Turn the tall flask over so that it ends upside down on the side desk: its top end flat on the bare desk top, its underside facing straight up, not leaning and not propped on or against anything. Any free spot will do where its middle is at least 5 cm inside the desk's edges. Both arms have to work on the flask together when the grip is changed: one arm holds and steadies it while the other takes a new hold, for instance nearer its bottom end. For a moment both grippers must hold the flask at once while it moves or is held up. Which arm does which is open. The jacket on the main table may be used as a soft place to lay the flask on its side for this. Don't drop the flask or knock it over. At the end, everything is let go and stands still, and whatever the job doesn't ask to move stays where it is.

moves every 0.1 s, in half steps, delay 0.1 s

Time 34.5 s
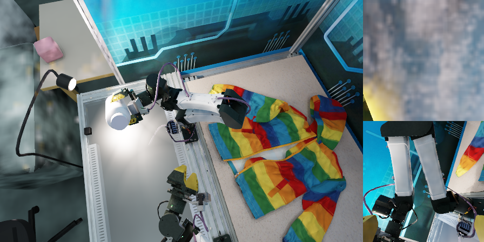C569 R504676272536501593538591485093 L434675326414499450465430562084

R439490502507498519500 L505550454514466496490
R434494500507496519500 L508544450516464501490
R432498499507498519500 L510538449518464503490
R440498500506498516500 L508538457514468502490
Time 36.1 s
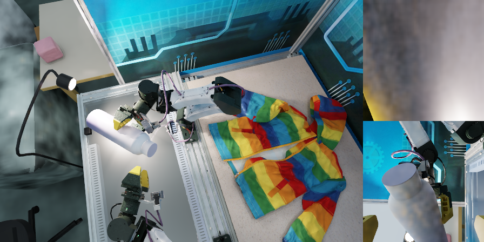C569 R463673272523499597503600500093 L442673302450498413481403513084

R466514497497500497500 L508538463511472505490
R474514497497500495500 L507538467510474503490
R476516497 L508540465510472503490
R478518498495500495500 L504544472507476496490
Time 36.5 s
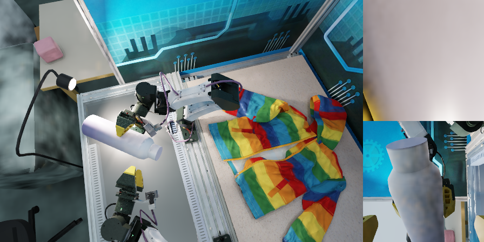C569 R459673273522499598499600501093 L445672297461498408493400505084

R482514497497500495500 L503546476506480493490
R487512496498500493500 L502544478505482491490
R488514497496502493500 L501544475505482491490
R488514497496502493500 L500544477505482489490
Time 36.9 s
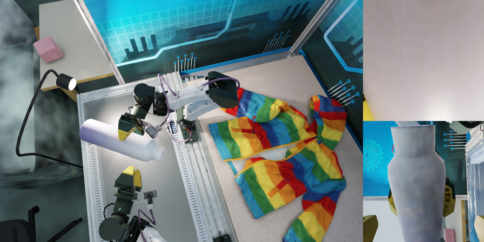C569 R458673273522499598498600501093 L447671294468497405502400502084

R490512497496502493500 L498546479505484489490
R490514497496500491500 L497548481504484487490
R490514497496500491500 L494550486503486482490
R490514497496500491500 L493550490504490478490
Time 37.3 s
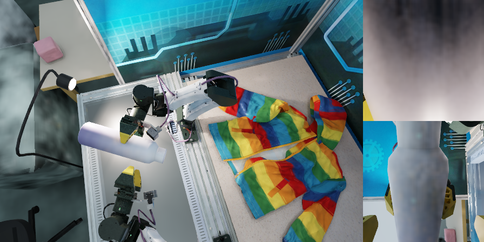C569 R457673273522499598498600501093 L448671292474497404509400501084

R490514497496500491500 L492548492503492476490
R490514497496500491500 L491548493503494476490
R490514497496500491500 L493554494502494471490
R490514497496500491500 L493554494502494471490
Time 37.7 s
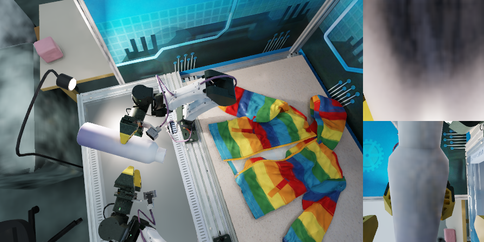C569 R457673273522499598498600501093 L448670291474497403511401500084

R492510498496502491500 L494554492502494471490
R496504499498502493500 L494554492502494471490
L493554494502492471490
L493554494502492471490
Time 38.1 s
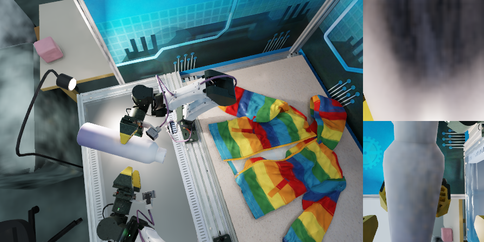C569 R456675272521500598500600500093 L448670291475497403511401500084

L493554494502494471490
L491554493502494471490
L491554493502494471490
L491554493502494471490
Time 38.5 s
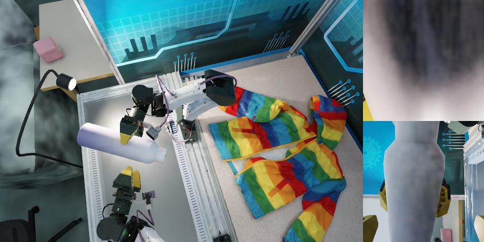C569 R456675272522500598501600500093 L448670291475497403511401500084

L491554493502494471490
L491554493502494471490
L491554493502494471490
L491554493502494471490
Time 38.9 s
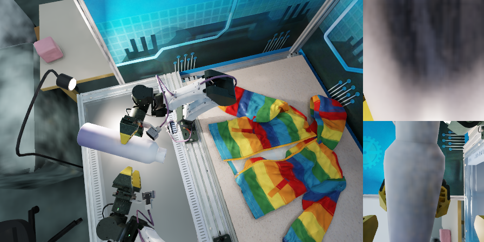C569 R456675272522500598502600500093 L448670291475497403511401500084

L493550496501494473490
L495542496502496478490
L499532498501498482490
L502528499500498485490
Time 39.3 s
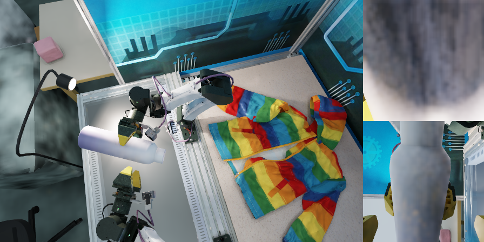C569 R456675272522500598502600500093 L447673291476499403505400500084

L502528499500498485490
L501528498500498485490
L501526498502498486490
L501526498502498486490
L500526500500498485490
L500526500500498485490
L502524501500498485490
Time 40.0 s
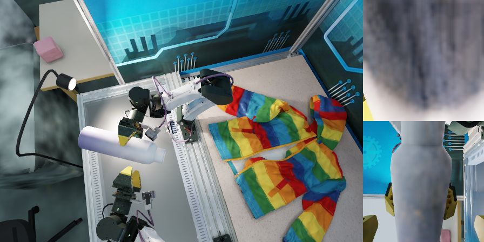C569 R456675272522500598502600500093 L447674291477499403505400500084

L502524499500498485490
L502524499500498485490
L502524501500498485490
L502524501500498485490
L502524501499498487490
L502524501500498485490
L502524501500498485490
L502524499500498485490
L500524500500498485490
L500524500500498485490
L502524501499498487490
L502524501500498485490
L500524500500498485490
L500524500500498485490
L500524500500498485490
L500524500500498485490
L502524501499498487490
L502522501501498488490
L502518501501500490490
L504516499500500492490
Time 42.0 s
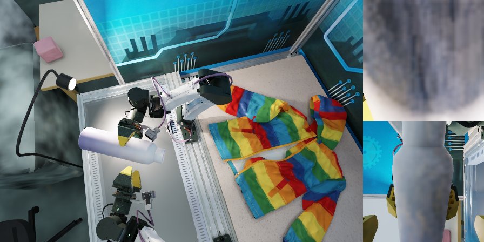C569 R456675272522500598502600500093 L446675291477500403503400500084

L504516501500500492490
L504516501500500492490
L504516501500500492490
L504516501500500492490
L504516499500500492490
L504516501500500492490
L502512501500500494490
L502510501
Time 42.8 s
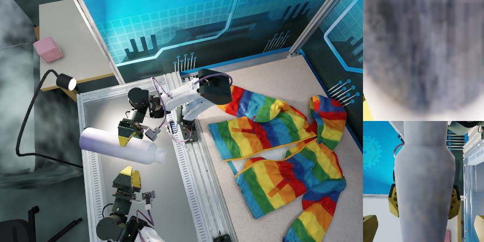C569 R456675272522500598502600500093 L447675291477500403502400500084

L502510501
L502508501
L500508500
L500506500
L500506500
L500506500
L500506500
L500506500
L500506500
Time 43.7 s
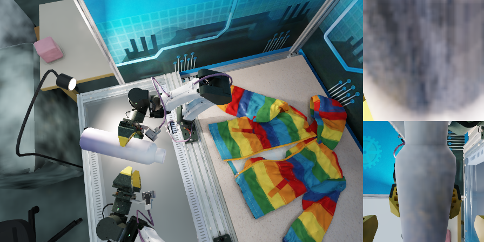C569 R456675272522500598502600500093 L447676291477500403501400500084

L500506500
L500504500
hold
hold
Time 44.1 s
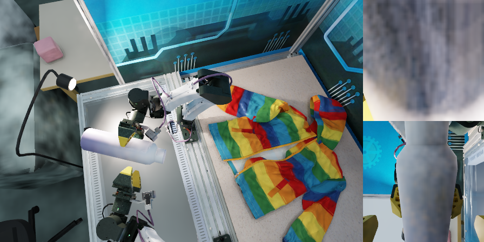C569 R456675272522500598502600500093 L447676291477500403500400500084

hold
R507502525499498502500
R512502551
R514502547
R514502560
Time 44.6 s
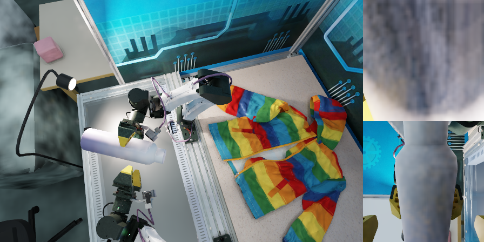C569 R457675274523500597502600500093 L447677291477500403499400500084

R510504559
R505504557500492500500
R504504545500492500500
R502502538500492500500
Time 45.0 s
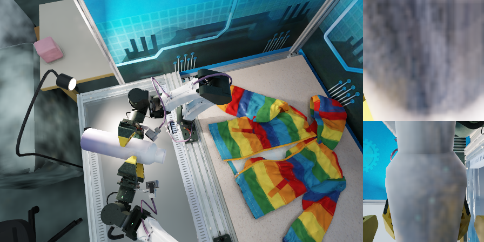C569 R459675282523500597501600500093 L447677291477500403499400500084

R500502535499494502500
R500502535
R505502535
R504504528
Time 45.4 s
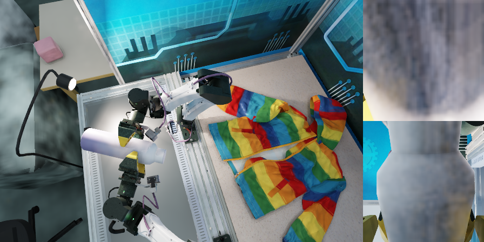C569 R459675285522500597501600500093 L447677291477500403499400500084

R503502528
R503502528
R504502528
R505502526
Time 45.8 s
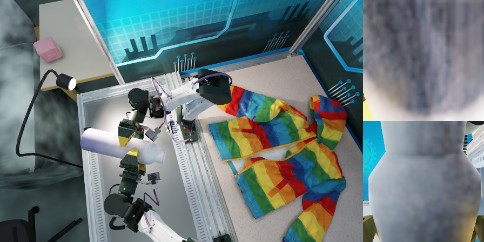C569 R460675288522500598501600499093 L447677291477500403499400500084

R504502522
R501502517
R502500515
R502500515
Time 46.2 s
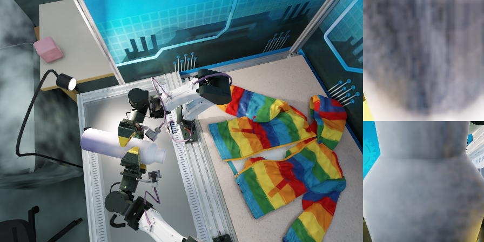C569 R460675289522501598501600499093 L447677291477500403499400500084

R502500515
R502502515
R503502513
R504502514
R504500514
R504500514
R504500514
R504502514
R504500514
R503500511
R502500509
R502500509
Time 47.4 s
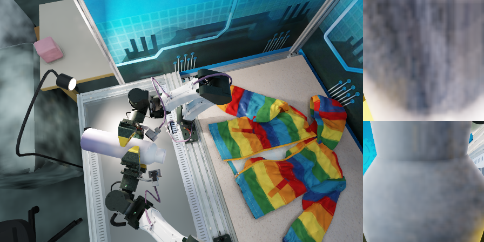C569 R460676290522501598501600499093 L447677291477500403499400500084

R502500509
R502500509
R502500507
R501500504
hold
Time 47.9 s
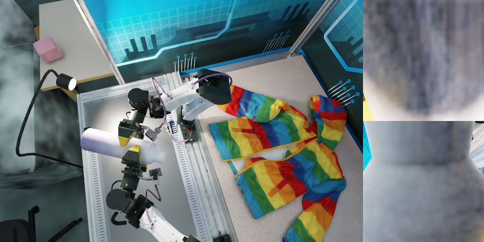C569 R460676291521501598501600499093 L447677291477500403499400500084

R498500499500500500460
R498500499500500500460
R498502499501500498460
R498502499501500498460
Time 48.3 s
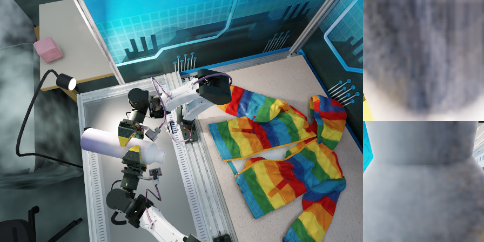C569 R460675291521501598500600499084 L447677291477500403500400500084

R498502499501500498460
hold
hold
hold
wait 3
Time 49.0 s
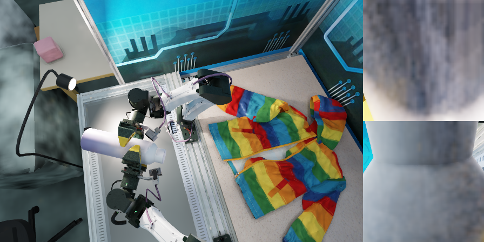C569 R460676291521500598501600499084 L447677291477500403499400500084

hold
hold
hold
R501500498 L502498501499500502514
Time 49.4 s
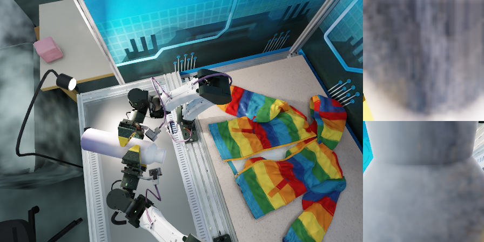C569 R460676291521500598501600499084 L447677291477501403498400500084

R499500496 L502498501499500502511
R498498485 L501498502499500502510
R499494473 L503500505
R502492455 L506500510
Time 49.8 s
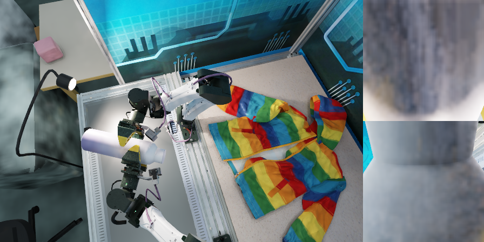C569 R460676291521500598503600499084 L447677291477500403500400500093

R505494439 L506500514
R504492435 L507502512
R504490428 L503500518
R500488425498494499490 L498500520
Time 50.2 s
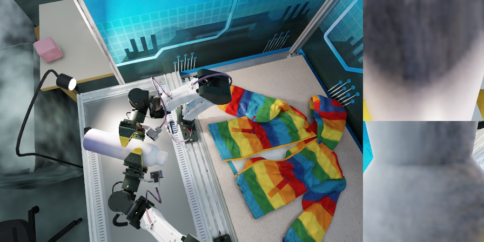C569 R462677289524499597500600501084 L448677291480500402499400500093

R500486425497494497490 L496500520
R502484434 L498500516
R514472452 L501502511
R525446472507504519490 L502512509501500488500
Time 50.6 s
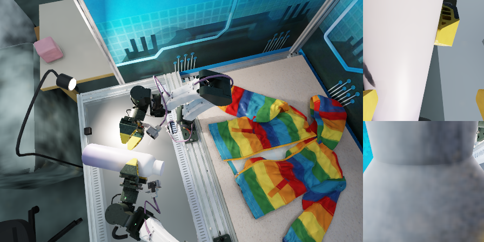C569 R458684279518503598513599495084 L448674293478499402506400500093

R531422480514508533490 L498520508501500482500
R531412478516508540490 L497522510500502479500
R535410472516508540490 L497528510500502477500
R536406475518510540490 L497528510500502477500
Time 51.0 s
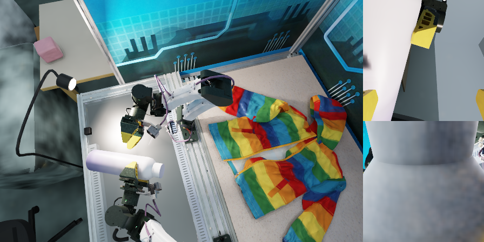C569 R459687278517505598520598492084 L448673293479498402510400500093

R534400476517510542490 L498528508500502477500
R531392478518510547490 L496528505500502477500
R529392477519510549490 L496530505493502444500
R531390480519510549490 L496530505485502413500
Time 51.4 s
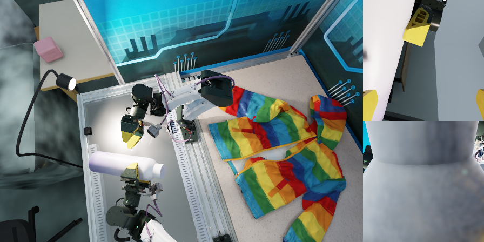C569 R459689277517505598523597491084 L449673293479498402509400500093

R531390480521510550490 L496530505478500373500
R531390480519510549490 L494530507471500344500
R531390480519510549490 L495530505468500327500
R531390480521510550490 L494530507465500315500
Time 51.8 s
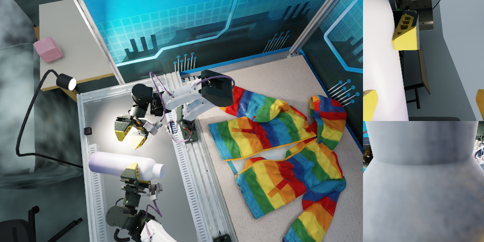C569 R459689277517505598524597491084 L449672293479498402467406509093

R531390480521510550490 L494532507465500309500
R531390480521510550490 L496534507463500307500
R531390480521510552490 L494532507463500307500
R531388480521510552490 L495532505463500307500
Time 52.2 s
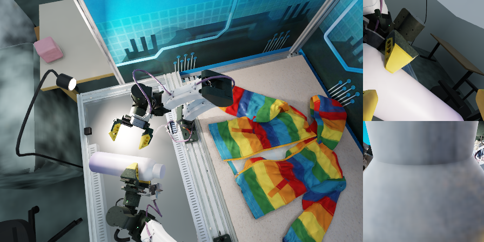C569 R459689277517505598524597491084 L449672293479498402412456519093

R531388480521510552490 L495532505463500307500
R531390480521510552490 L494532507463500307500
R531390480521510552490 L494532507463500307500
R531390480521510552490 L494532507463500309500
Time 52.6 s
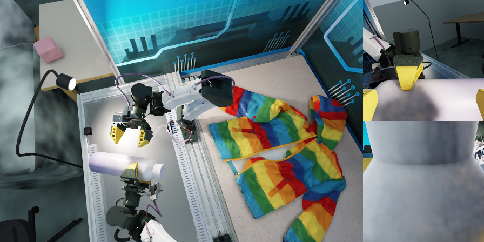C569 R459689277517505598524597491084 L449672293479498402408535519093

R531390480521510552490 L492532506464502313500
R531388480521510552490 L492532506466502320500
R528392483519510549490 L492532506473502353500
R524404488518508547490 L492534506479502384500
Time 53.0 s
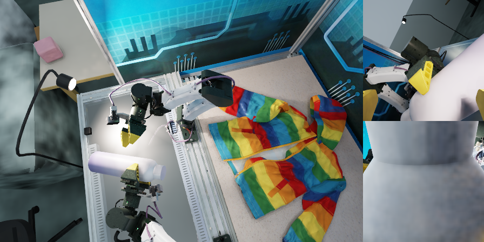C569 R460686276518504598521597492084 L449672293479498402459591507093

R521422491516506540490 L492534506487502420500
R517432492513504535490 L492534506492502446500
R514432494514504533490 L492534506496502462500
R514432494514502533490 L492534506499502468500
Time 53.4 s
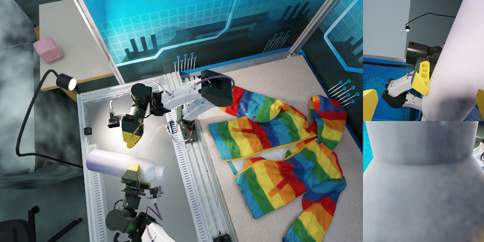C569 R461684276519503598516598494084 L449672293479498402488599501093

R514432494514502533490 L492534506499502473500
R514432494512502530490 L494532507499502475500
R514434494512502530490 L494532507499504475500
R514434494512502530490 L492534506499504475500
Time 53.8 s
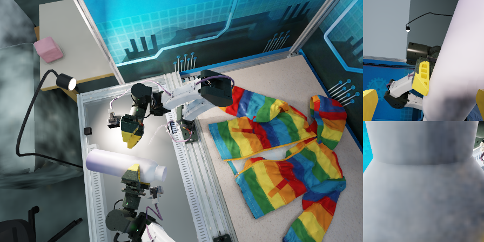C569 R461683276520503598515599494084 L449672293479498402490600500093

R514434494512502530490 L492534506500504477500
R514434494512502530490 L492534506500504477500
R514434494512502530490 L492534506500504477500
R514438494513502529490 L492534506500504477500
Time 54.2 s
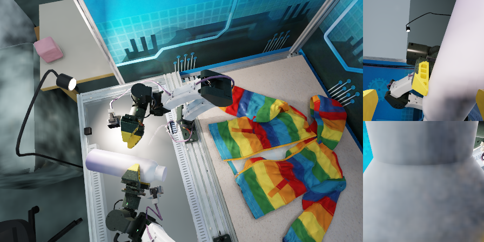C569 R461682276520503598514599494084 L449672293479498402491600500093

R512450495510502524490 L492534506500504477500
R505472495506502514490 L492534506500504477500
R501492498 L495534505500502477500
R496502501 L495532503500502479500
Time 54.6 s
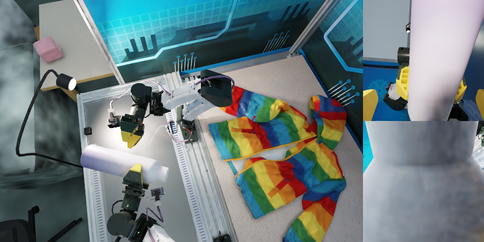C569 R464675275522500598502600499084 L448673294479498402493600500093

R494502500 L498526501501502484500
R492502500 L499524502500502485500
R492502500 L499522502500502485500
R492502500 L499520502499500487500
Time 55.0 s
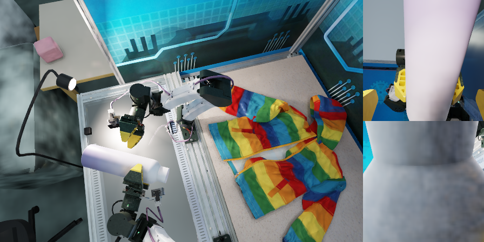C569 R464675275523500597502600500084 L448674294478499402495600500093

R491502502 L499520502499500487500
R491502502 L499520502499500487500
R491502502 L502518501499500487500
R491502502 L502518501499500489500
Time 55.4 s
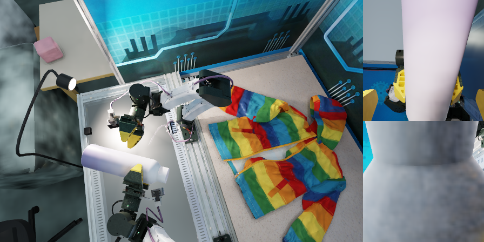C569 R464675275523500597502600500084 L448674294478499402496600500093

R491502502 L502516501501500490500
R493502502 L502514501501500490500
R494502500 L502512501500500492500
R494502500 L502510501500500494500
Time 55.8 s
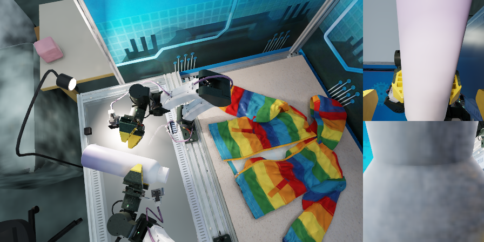C569 R464675275523500597502600500084 L448675294478500402498600500093

R496502501 L502508501500500494500
R496502501 L502508501500500494500
R495502503 L502508501500500494500
R495502503 L502508501500500494500
R496502501 L502508501500500494500
R496502501 L502508501
R495502503 L502508501
R495502503 L502506501
R495502503 L502506499
R496502501 L502506499
R499502518 L502506494
R503502534 L501506490
R505502549 L500508485
R506502558 L496506484
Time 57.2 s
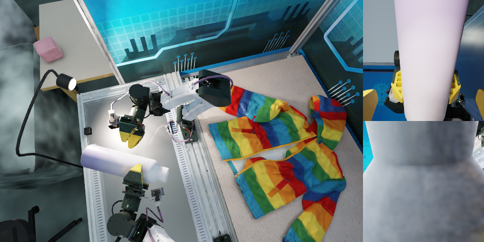C569 R464675275522500598502600500084 L448676294478500402499600500093

R505502557 L497508482
R498502551 L492508485500504494500
R490504543498494499490 L491506487500504494500
R485510539497492497490 L491506489499504496500
